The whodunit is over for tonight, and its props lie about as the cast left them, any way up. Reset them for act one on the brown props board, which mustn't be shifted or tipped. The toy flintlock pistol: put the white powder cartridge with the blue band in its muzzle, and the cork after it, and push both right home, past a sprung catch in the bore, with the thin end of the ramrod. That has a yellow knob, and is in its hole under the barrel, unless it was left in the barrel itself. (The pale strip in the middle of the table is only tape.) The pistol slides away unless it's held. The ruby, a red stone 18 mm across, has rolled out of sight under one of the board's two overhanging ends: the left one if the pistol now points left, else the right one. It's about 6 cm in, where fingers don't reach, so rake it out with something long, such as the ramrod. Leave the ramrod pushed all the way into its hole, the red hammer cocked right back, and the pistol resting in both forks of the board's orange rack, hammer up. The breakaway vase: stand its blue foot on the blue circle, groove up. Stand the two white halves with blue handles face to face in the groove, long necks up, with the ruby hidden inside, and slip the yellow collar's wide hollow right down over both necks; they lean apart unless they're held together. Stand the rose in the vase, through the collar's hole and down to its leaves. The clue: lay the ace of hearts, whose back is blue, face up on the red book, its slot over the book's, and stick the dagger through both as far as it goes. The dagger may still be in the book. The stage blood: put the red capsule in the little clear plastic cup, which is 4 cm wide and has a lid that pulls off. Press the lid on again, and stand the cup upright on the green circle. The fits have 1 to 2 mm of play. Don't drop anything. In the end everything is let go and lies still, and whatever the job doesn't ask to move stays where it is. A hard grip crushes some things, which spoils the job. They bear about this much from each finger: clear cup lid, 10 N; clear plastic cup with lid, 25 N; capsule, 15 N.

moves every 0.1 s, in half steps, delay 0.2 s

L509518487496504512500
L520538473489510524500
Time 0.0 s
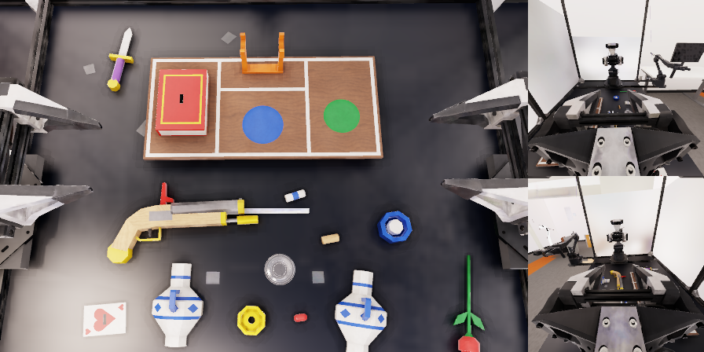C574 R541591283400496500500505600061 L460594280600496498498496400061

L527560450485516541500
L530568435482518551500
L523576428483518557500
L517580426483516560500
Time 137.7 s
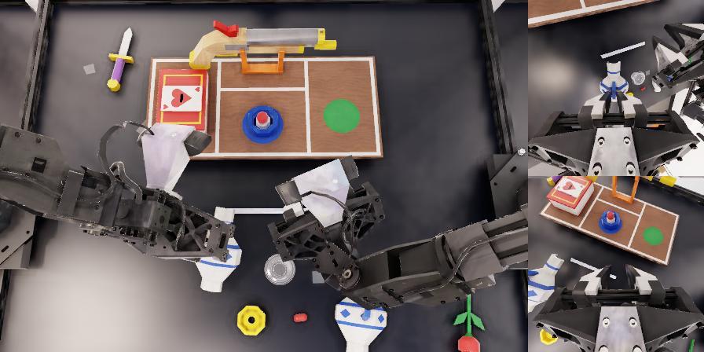C574 R517656289478570568592492538032 L482648269537593498590463477008

R508490479513488517500 L538454590541534451493
R506492492507494508500 L529448579544536453493
R503492500504498505500 L524444572548536456493
R502492504 L514442562549534457493
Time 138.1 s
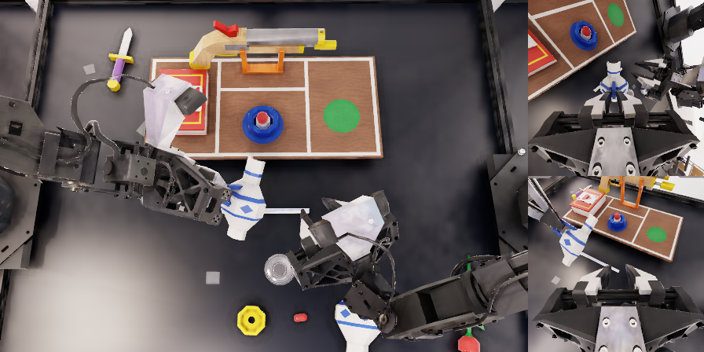C574 R519655283464561571589499545032 L489641285564577507568448449008

R504494505 L508442553549534457493
R502494504 L501440543552534459493
R502494504 L495440534554536460493
R502496504 L486438522553534462493
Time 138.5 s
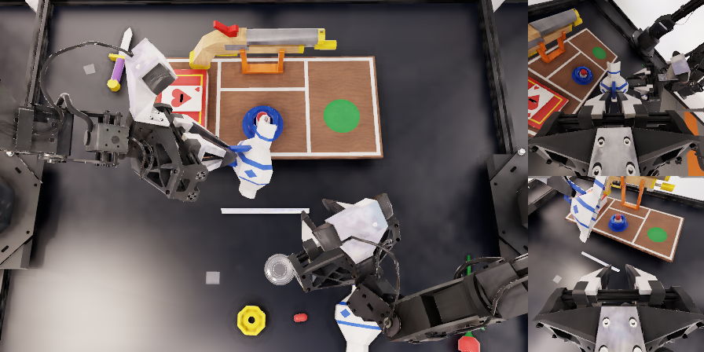C574 R519655283463560571589500546032 L491632296583555511542453422008

R502496501 L481440516553534462493
L478452513554534463493
L475462517556532464493
L482508549541524475493
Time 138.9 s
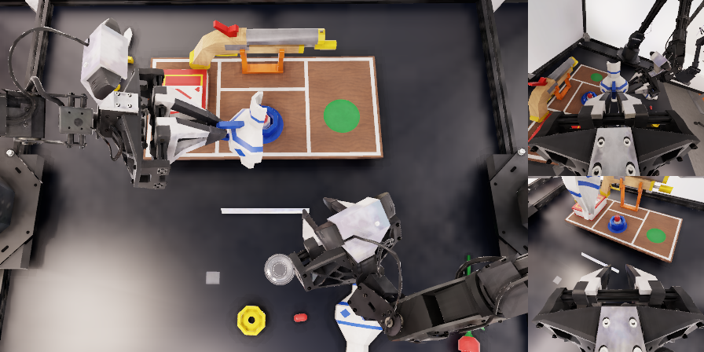C574 R519654283463559572589501545032 L488622300595532507515475404008

L492546578526516482493
L496570589510508490493
L497572582499504494493
L504552555
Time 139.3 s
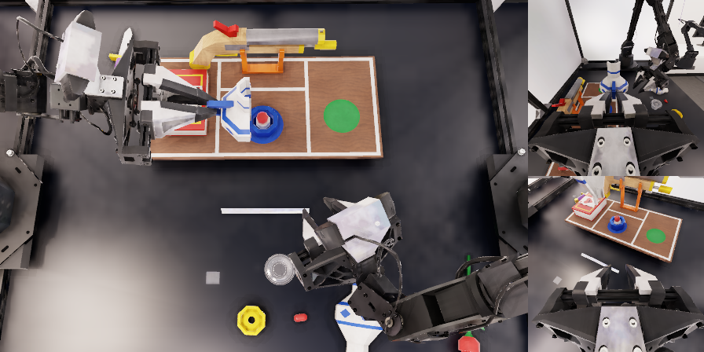C574 R519654283463559572589501545032 L485624309599517500500498400008

L509538532
L512524514
L514516508
L512506504
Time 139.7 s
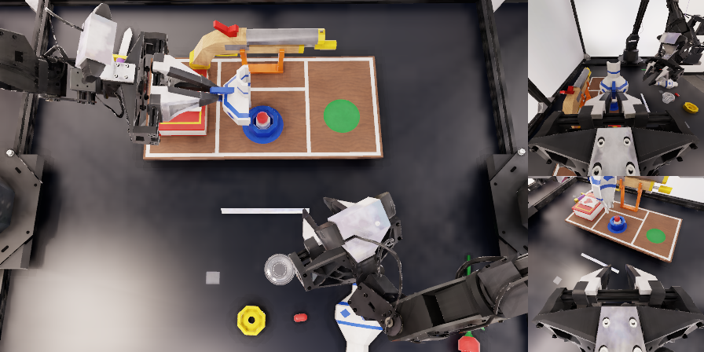C574 R519654283463559572589501545032 L485634317599516498499497400008

L509500504
L508496503
L508496503
L507496500
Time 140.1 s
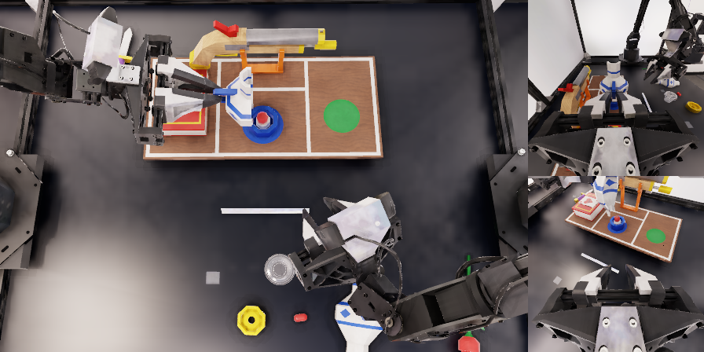C574 R519654283463559572589501545032 L485636318599516499499497400008

L507496500
L504498501
L504498501
L502498501
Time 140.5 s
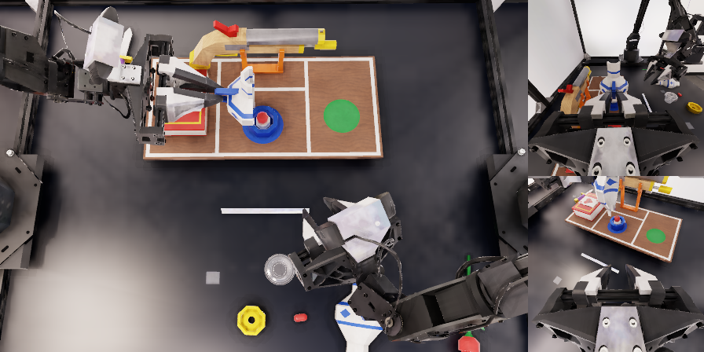C574 R519654283463559572589501545032 L486636318599515498499497400008

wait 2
L503504500
L506510499
L507510500
L507510500
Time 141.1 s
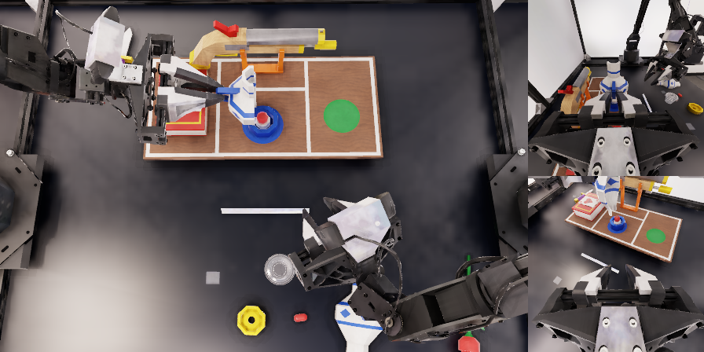C574 R519654283463559572589501545032 L487636318599515498499498400008

L507512500
L506510499
L506512499
L504510501
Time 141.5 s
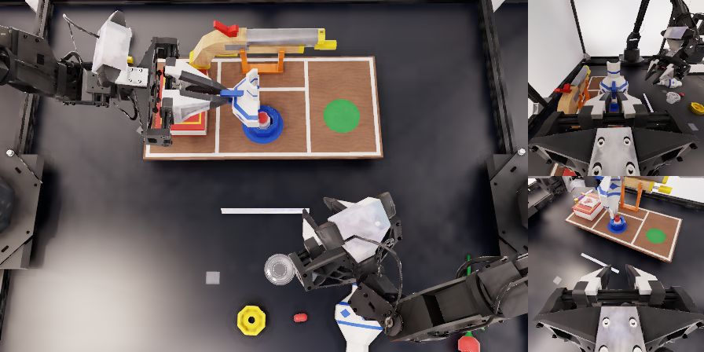C574 R519654283463559572589501545032 L488638318599515498499498400008

L506512499
L506512499
L504508501
L503504500
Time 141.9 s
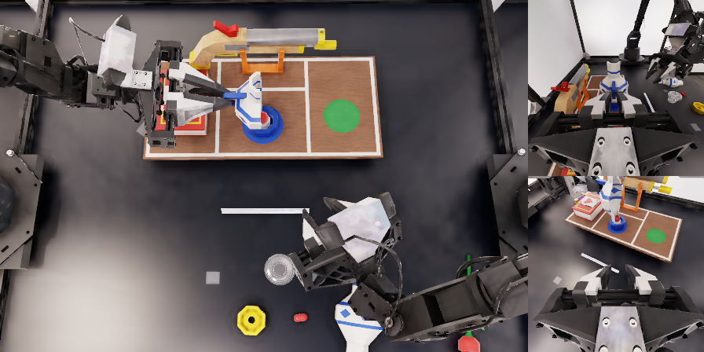C574 R519654283463559572589501545032 L489640318599515499499498400008

hold
hold
hold
hold
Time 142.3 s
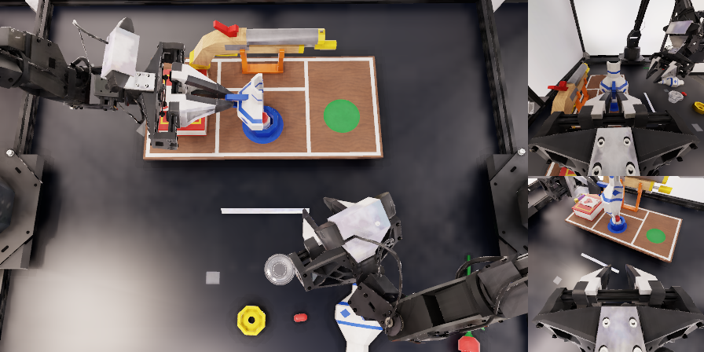C574 R519654283463559572589501545032 L489640318599515499499498400008

L499500502
L498500503
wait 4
L499498504
hold
hold
hold
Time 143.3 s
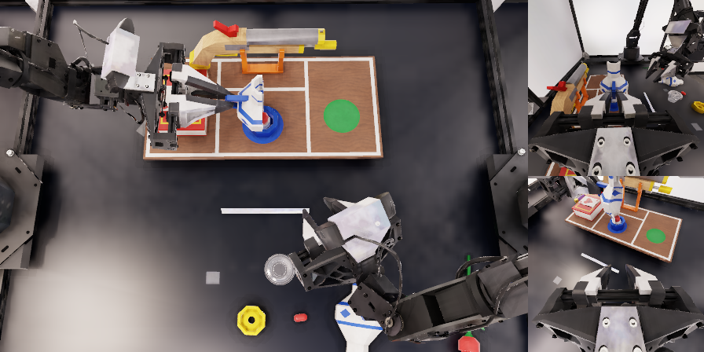C574 R519654283463559572589501545032 L489641318599515498498498400008

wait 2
L500502500
L498506499
L500512500
L499516502
L497520500
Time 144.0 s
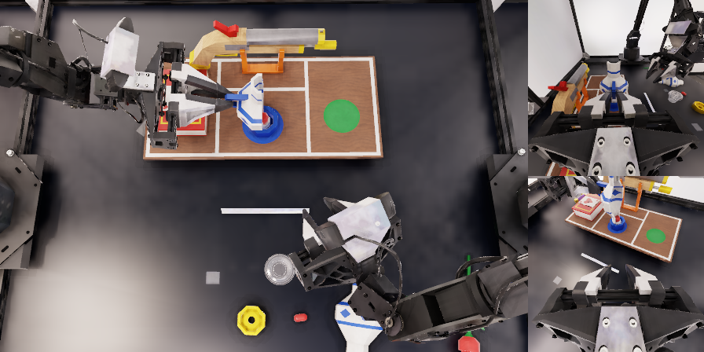C574 R519654283463559572589501545032 L489641318599515498498498400008

L500522500
L498520499
L498514499
L500508497
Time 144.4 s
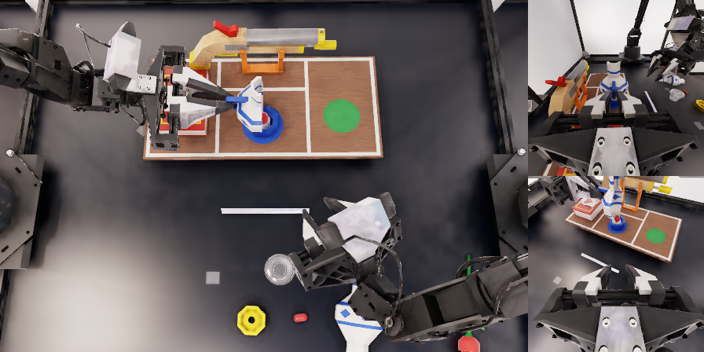C574 R519654283463559572589501545032 L489643318599515498499497400008

L500506497
hold
hold
hold
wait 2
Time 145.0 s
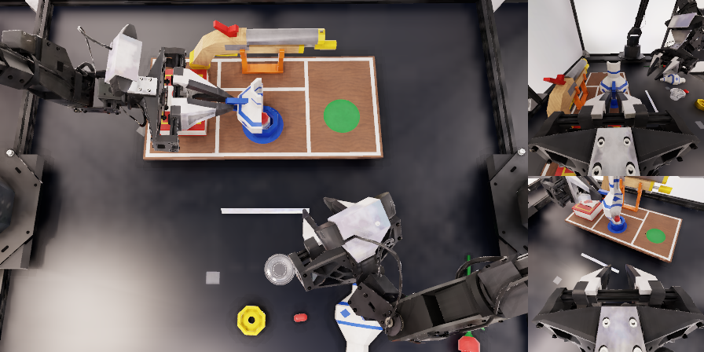C574 R519654283463559572589501545032 L489644318599515498499497400008

hold
R514506495490510497500 L500502500500500500523
R528508489479520495500 L500500497500500500523
R542508474463532493500 L500500500500500500518
R550508460452538494500
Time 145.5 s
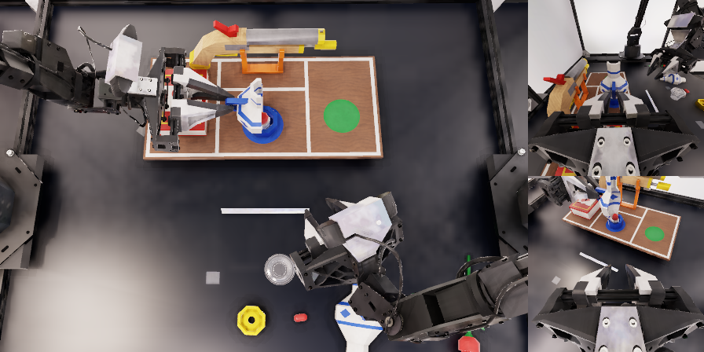C574 R521655283466562571591501542032 L489644319599515499499498400020

R549506444445540494500 L488500499
R546502434442540492500 L480496500
R541494421439538492500 L462492502
R537490413438538494500 L448486504
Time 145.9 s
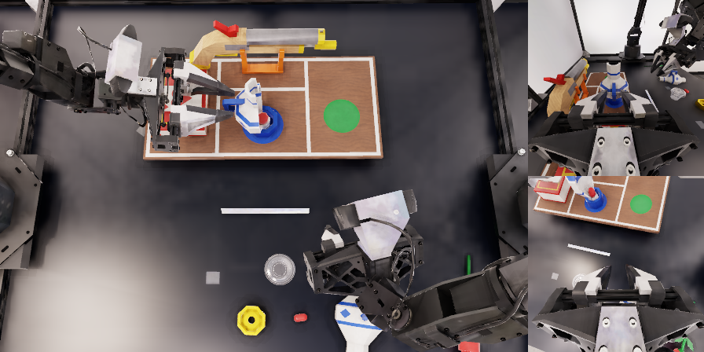C574 R530657275483581557598505521032 L489645318599515498499498400030

R528480409442534494500 L445484504
R522476412445530494500 L446486500
R515472422452524497500 L457488498
R508472432457520498500 L465490497
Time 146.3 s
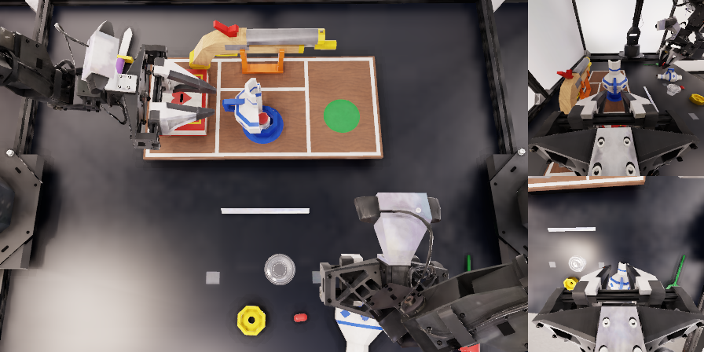C574 R537655259497596527600504498032 L481643319599515498499498400030

R501476448468514499500 L480494497
R497480460476510499500 L487498498
R495488479486506499500 L494498498
R494492491492504501500 L494498498
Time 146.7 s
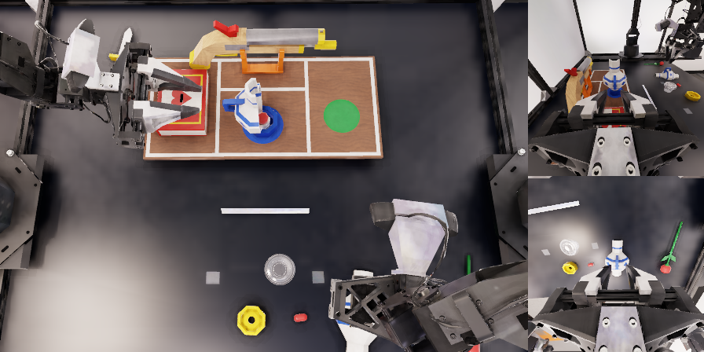C574 R540651248501600505599500488032 L476642319599515498499499400030

R493496500 L494498498
R490498500 L494498498
R492498501 L496500499
R493498500
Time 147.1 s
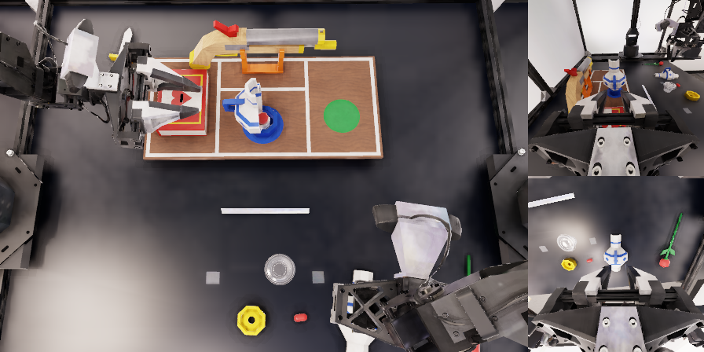C574 R541650246501600501599499486032 L476642319599514498498499400030

R494500501
R496500502
hold
hold
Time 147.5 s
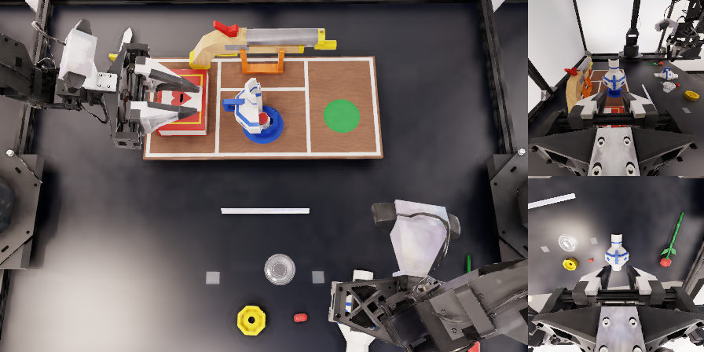C574 R540650246501600500599500486032 L476642319599514498499498400030

hold
hold
R498520499
R496534502
R498542503
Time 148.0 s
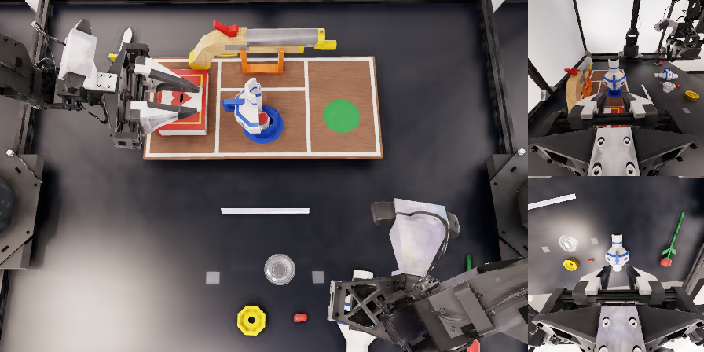C574 R539650246500600500599500485032 L476642319599514498499498400030

R502536507
R507534508
R508532506
R511532506
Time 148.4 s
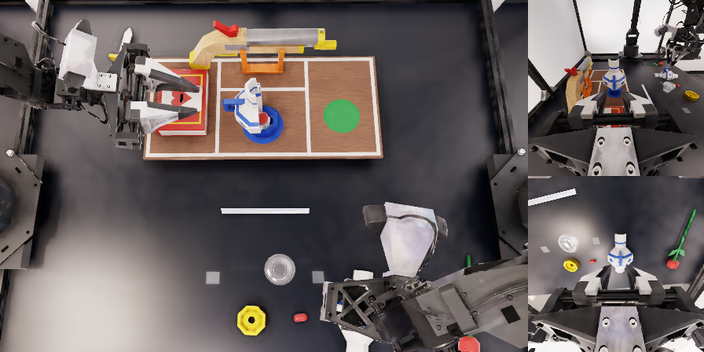C574 R537654246499600499599501485032 L476642319599514498499498400030

R510530507
R510528507
R510528507
R511526506
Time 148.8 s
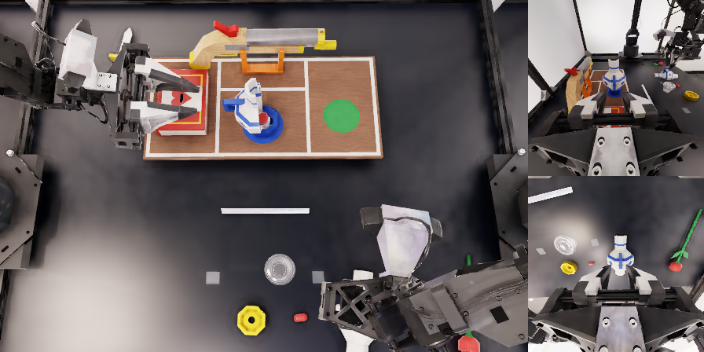C574 R537658246499600499599501485032 L476642319599514498499498400030

R511520506
R511516506
R509512504
R511512506
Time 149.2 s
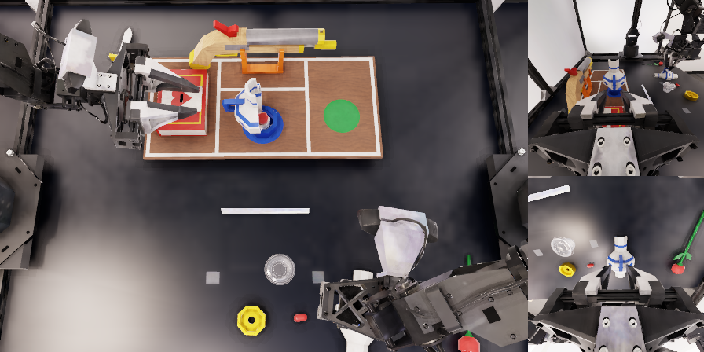C574 R537660246499600499599501485032 L476642319599514498499498400030

R511512506
R510512507
R508508503
R504504501
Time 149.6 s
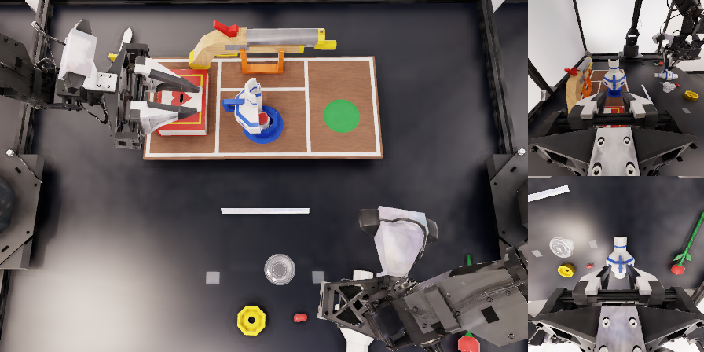C574 R538661246499600499599501485032 L476642319599514498499498400030

R503502502
hold
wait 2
R500500500500500500469
R500500500500500500469
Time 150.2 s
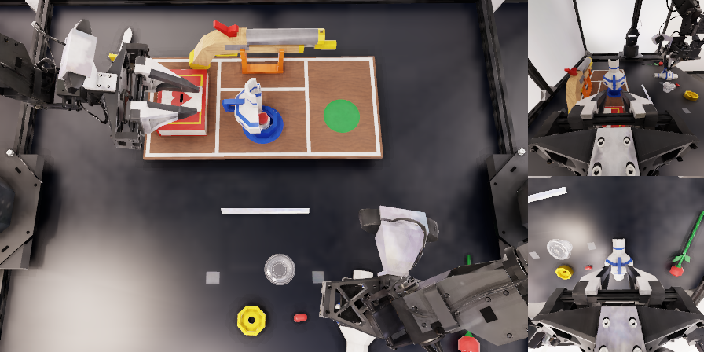C574 R539661246500600500599500486032 L476642319599514498499498400030

R500500500500500500482
R500498500500500500493
R500500500500500500493
R500500500500500500493
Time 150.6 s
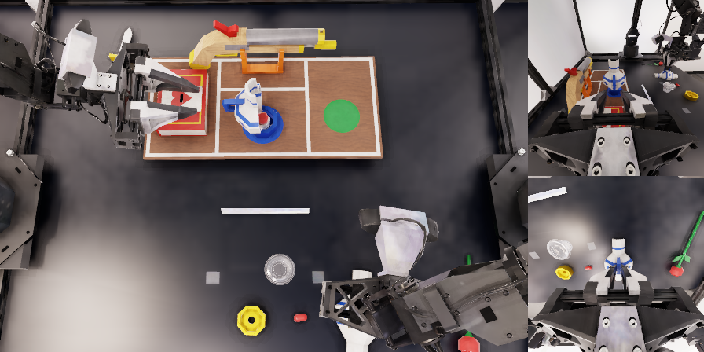C574 R539661247500600500599500486008 L476642319599514498499498400030

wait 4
R498480499 L499488482496494495500
R500462500 L499476464494486488500
R498432509499498504493 L502468457495476484500
R493408517497496510493 L507468460497470483500
R485398551498488526493 L504476478499462487500
R481400580500482537493 L503484490502458491500
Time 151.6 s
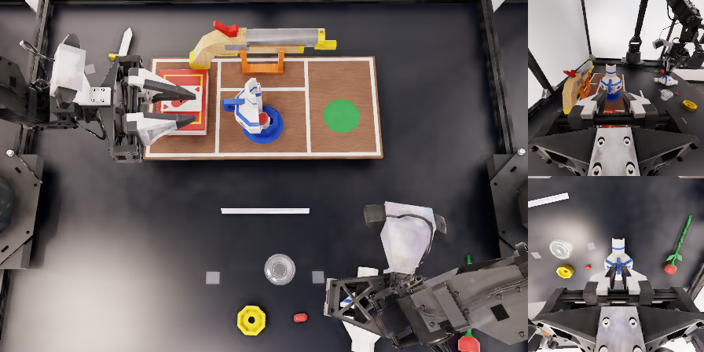C574 R540656248501600501599499486008 L476638314599508508508494401030

R475414608507474548493 L500494500504456495500
R471430620512472551493 L498500503506456499500
R467442622520468554493 L499512502505456504500
R464450623527466555493 L500524500502456507500
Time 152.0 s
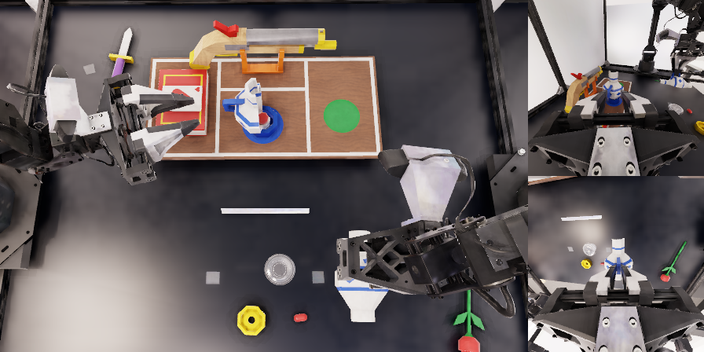C574 R536641262480598501598520499008 L477635312595501532532494405030

R465456618534464552493 L508532486501456508500
R465460611540464550493 L511536476497456510500
R467464602546466546493 L511546458493462512500
R467466595548466543493 L510552450491466513500
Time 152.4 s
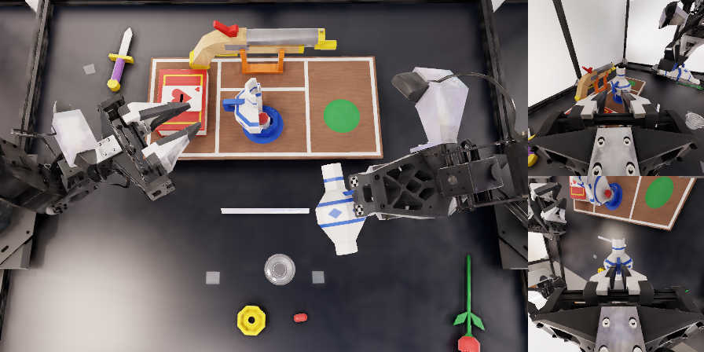C574 R530633284449586509584547525008 L477639311583504556556497417030

R468470583552464538493 L512554444488472513500
R469470579554464538493 L514554441487478511500
R471476566555464533493 L517542450490486507500
R473478560556464532493 L517532463491492506500
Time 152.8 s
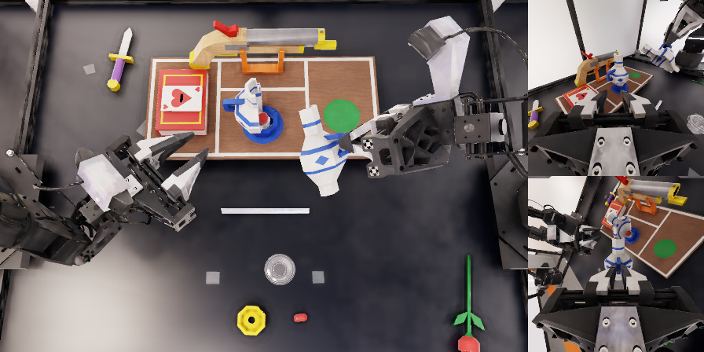C574 R524627301427566518563553557008 L478646303570513571571498430030

R476490549556464529493 L513520479495498504500
R478494543555464530493 L508512489
R481500536552464534493 L508506493
R483502530551464535493 L509504492
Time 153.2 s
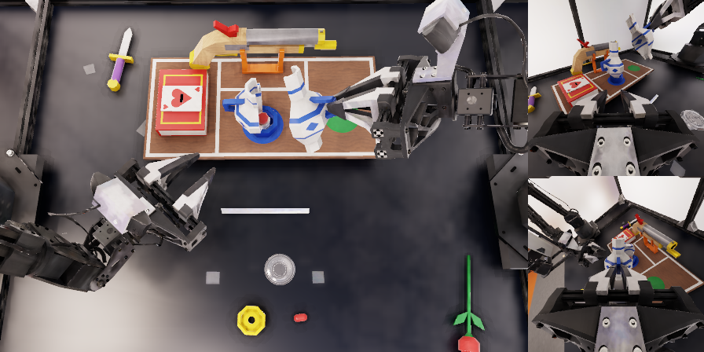C574 R520624311413544520538537585008 L479651298565518574575496434030

R492508524546468536493 L509504492
R498512516540468540493 L508504493
R499524514529476541493 L505502494
R499534514519480541493 L504502495
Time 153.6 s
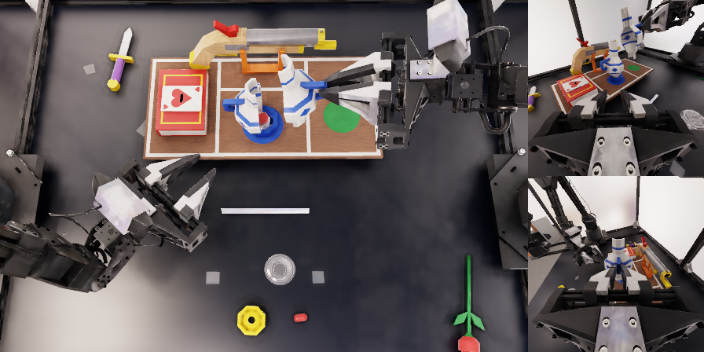C574 R518624317403521511513512598008 L480651298565518573575496434030

R490536510509488529493 L502500497
R480532507501494518493
R474524505500500510493
R472518501
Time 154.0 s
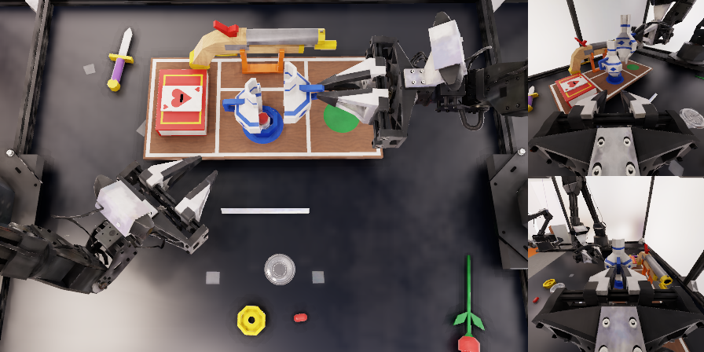C574 R517631319400501501501502600008 L480652297566519573575497433030

R477510498
R481506499
R488500499
R491494498
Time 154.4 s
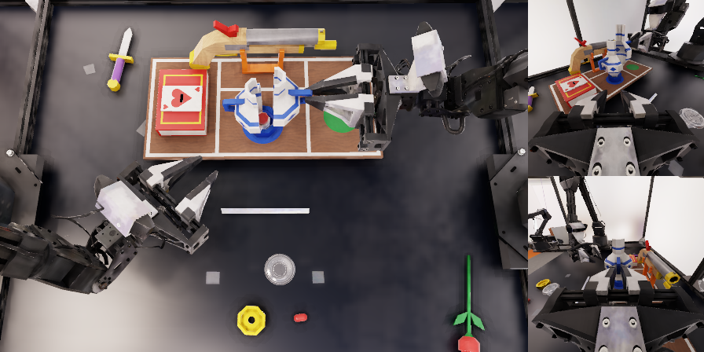C574 R514635319400500502502502600008 L480652297566519573575497433030

R494492495
R494492498
R492492497
R492490497
R495494496
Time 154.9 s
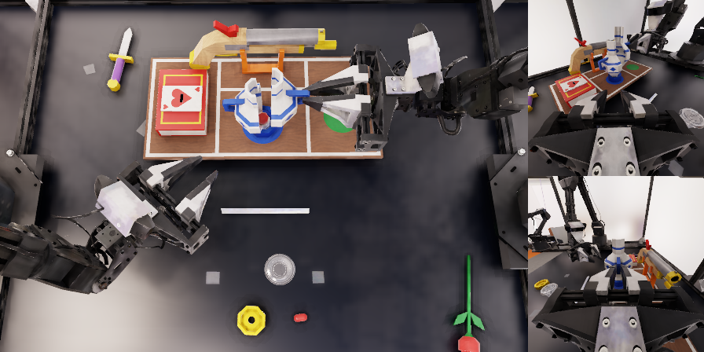C574 R513636319400499502502502600008 L480652297566519573574497433030

R498496499
hold
hold
hold
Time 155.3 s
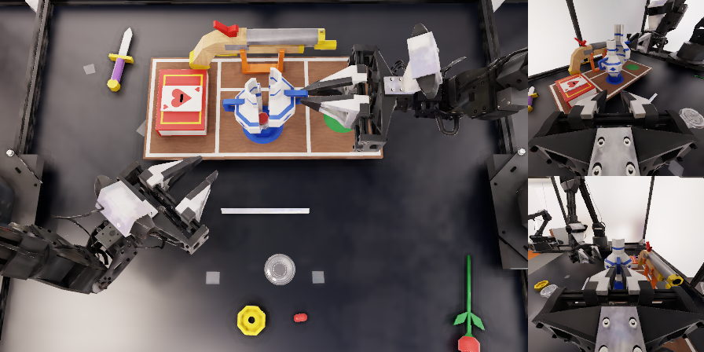C574 R512635319400498501501502600008 L480652297566519573574497433030

R498504503
R497508508
R498506506
R499504504
R502502504
R502502504
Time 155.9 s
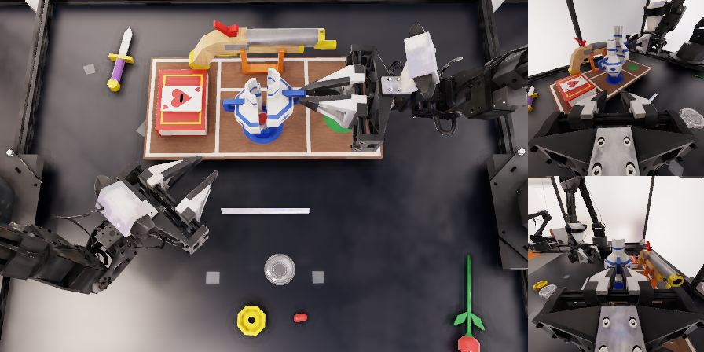C574 R512636319400498501501502600008 L480652297566519573574497433030

R502502504
R502502504
R502502504
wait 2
R501506506
R500508507
R498512506
R496508502
R494510501
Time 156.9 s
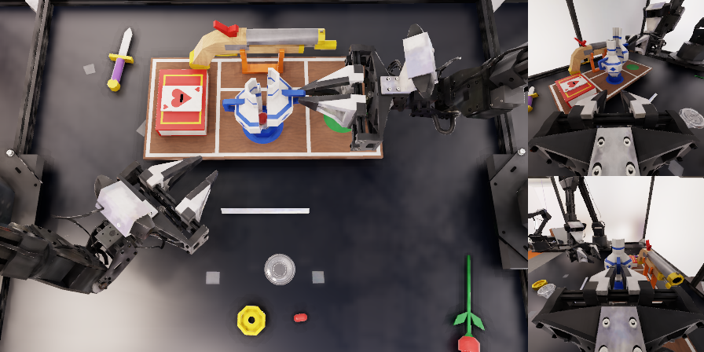C574 R512637320400498501501502600008 L480652297566519573574497433030

R494512501
R494508501
R498504499
hold
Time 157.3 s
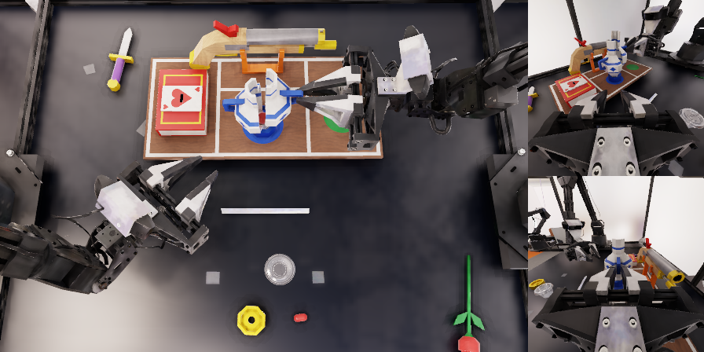C574 R511639321400498501501501600008 L480652297566519573574497433030

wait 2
R498500496
R496500495
R496500492
R497500488
R497500490
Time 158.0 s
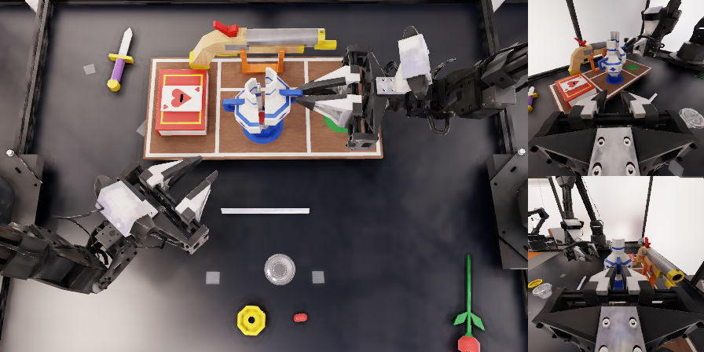C574 R511639321400498502502502600008 L480652297566519573574497433030

R499502492
R499502494
R500502493
R500500493
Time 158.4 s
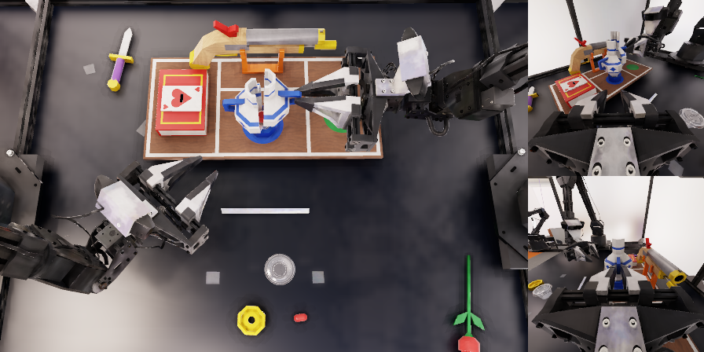C574 R510639321400498502502501600008 L480652297566519573574497433030

R499502494
R501502496
hold
hold
hold
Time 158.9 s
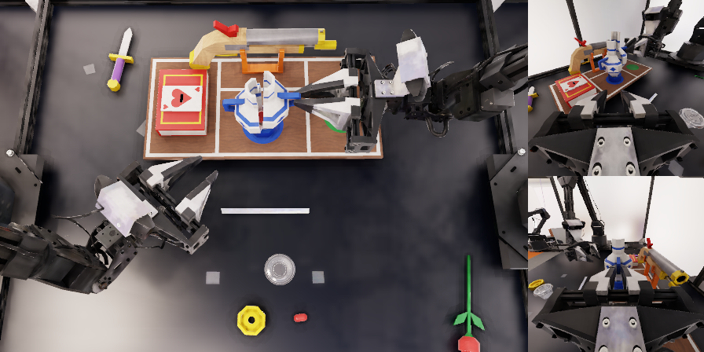C574 R510639320400498501501501600008 L480652297566519573574497433030

R503506500
R503510500
R501514498
R501516498
R500512500
R499516502
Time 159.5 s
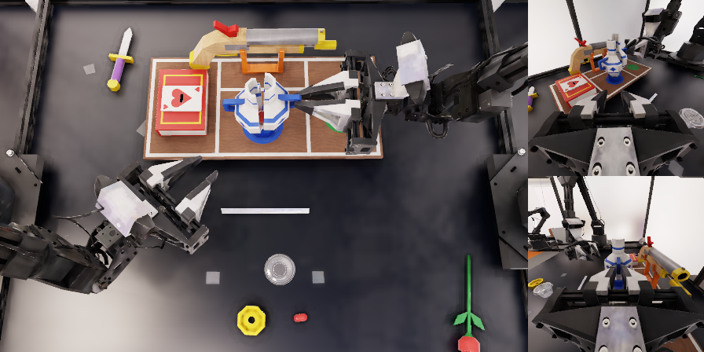C574 R511640320400497502502501600008 L480652297566519573574497433030

R499516502
R499514502
R497506500
hold
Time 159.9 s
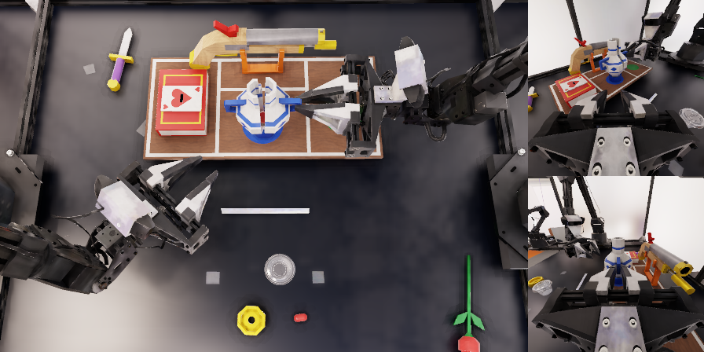C574 R511643319400498502502502600008 L480652297566519573574497433030

R496500502
R496500502
R496502502
hold
